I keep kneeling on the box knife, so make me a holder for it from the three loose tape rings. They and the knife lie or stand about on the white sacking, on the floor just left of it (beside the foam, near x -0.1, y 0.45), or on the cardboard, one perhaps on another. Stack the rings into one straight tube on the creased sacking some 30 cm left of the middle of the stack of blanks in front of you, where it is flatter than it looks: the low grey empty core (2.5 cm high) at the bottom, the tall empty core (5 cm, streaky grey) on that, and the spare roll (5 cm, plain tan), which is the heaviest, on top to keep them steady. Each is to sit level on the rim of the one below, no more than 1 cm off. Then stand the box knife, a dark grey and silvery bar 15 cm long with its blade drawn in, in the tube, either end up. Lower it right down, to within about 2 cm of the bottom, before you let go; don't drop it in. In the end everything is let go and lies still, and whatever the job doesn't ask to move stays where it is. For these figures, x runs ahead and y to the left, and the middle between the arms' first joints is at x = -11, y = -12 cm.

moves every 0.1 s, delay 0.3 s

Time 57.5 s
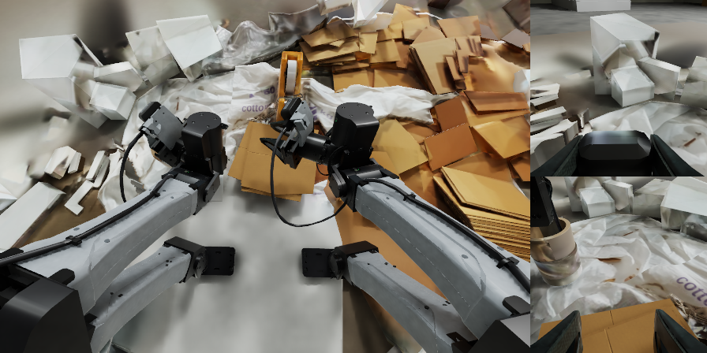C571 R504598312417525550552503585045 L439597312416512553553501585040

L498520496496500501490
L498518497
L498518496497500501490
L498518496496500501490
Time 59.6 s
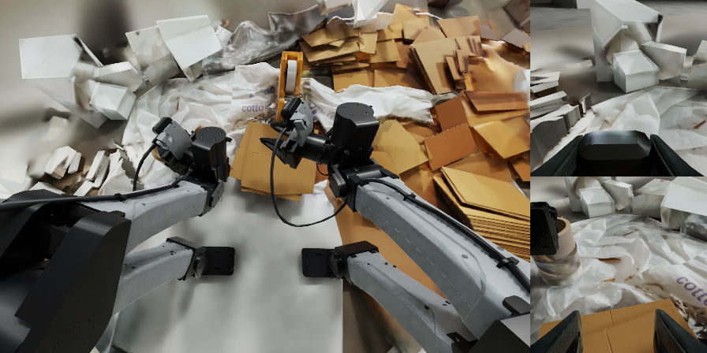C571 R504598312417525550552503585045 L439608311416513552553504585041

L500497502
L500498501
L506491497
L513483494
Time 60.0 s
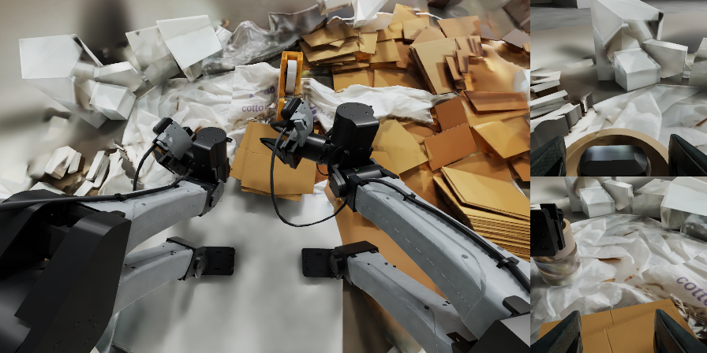C571 R504598312417525550552503585045 L439608311416513552553505585063

L517468493505499498500
L518457495511498496500
L516447495516497495500
L515440496518497494500
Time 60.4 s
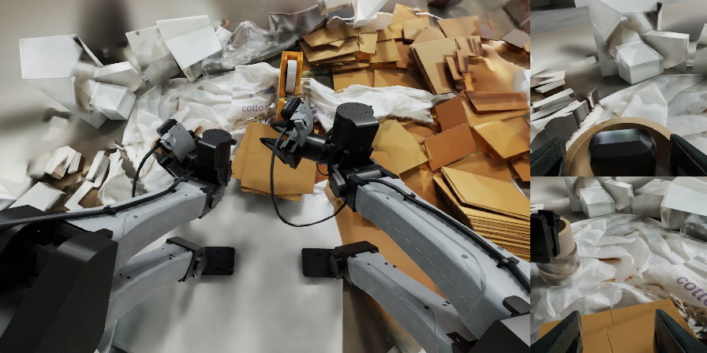C571 R504598312417525550552503585045 L440608308416516552554516582063

L515436496519497494500
L515434497521497493500
L512454502523497491500
L509476507524498490500
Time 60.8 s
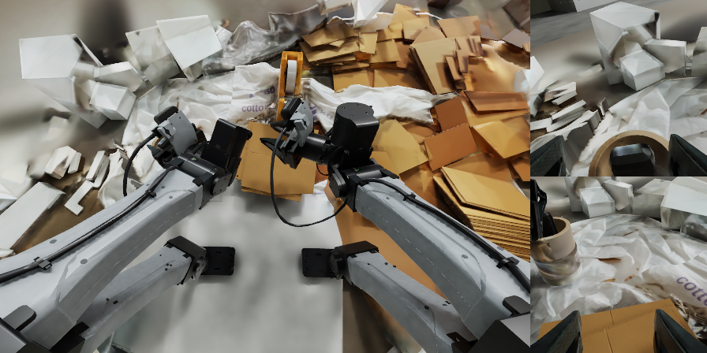C571 R504598312417525550552503585045 L445595304416517551554523581063

L505490506517499493500
L503492503509500498500
L503492503506500500500
L503493502505500500500
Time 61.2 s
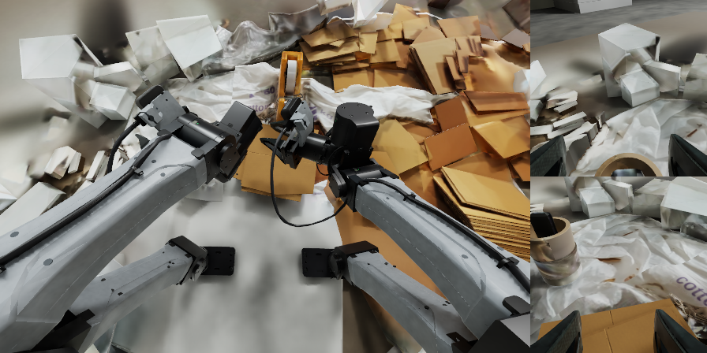C571 R504598312417525550552503585045 L448583304416516551553510584063

L502493503504500500500
L502496502
L501498501
hold
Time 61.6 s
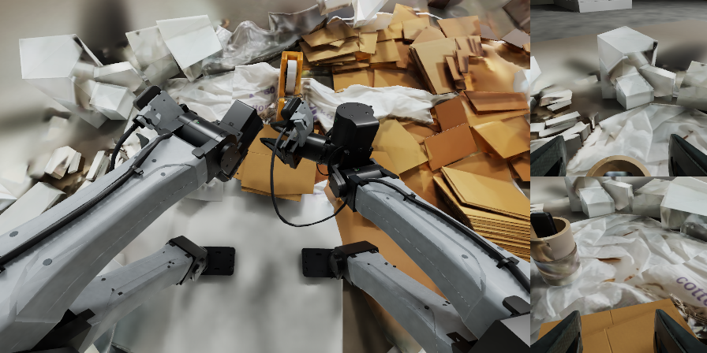C571 R504598312417525550552503585045 L449581305416514552553504585063

hold
hold
hold
hold
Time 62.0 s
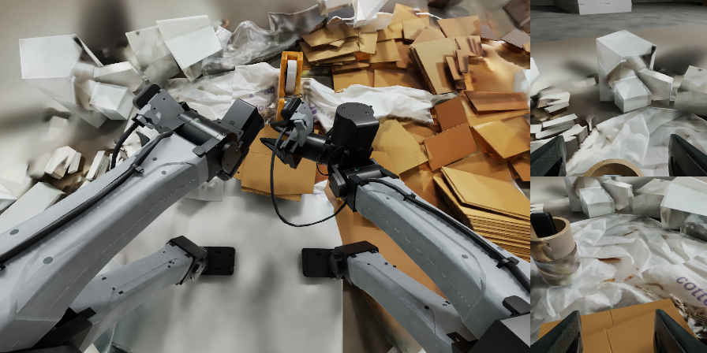C571 R504598312417525550552503585045 L449581305416513552553502585063

hold
hold
hold
hold
hold
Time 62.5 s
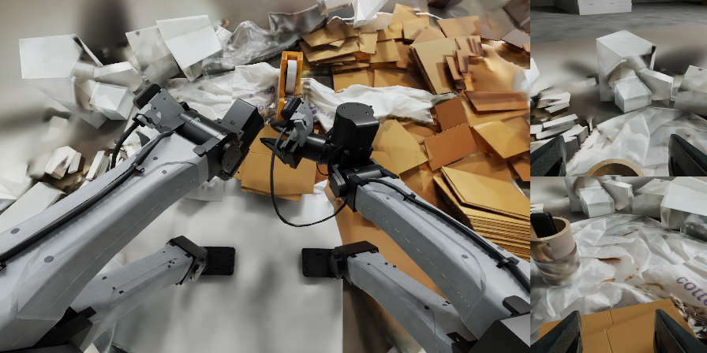C571 R504598312417525550552503585045 L449581305416513552553503585063

hold
hold
hold
hold
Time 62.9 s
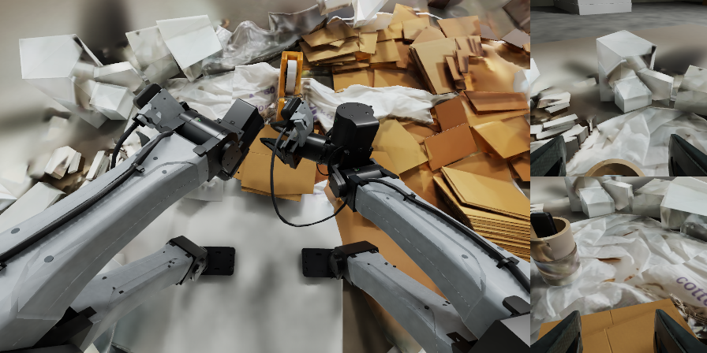C571 R504598312417525550552503585045 L449581305416513552553503585063

done
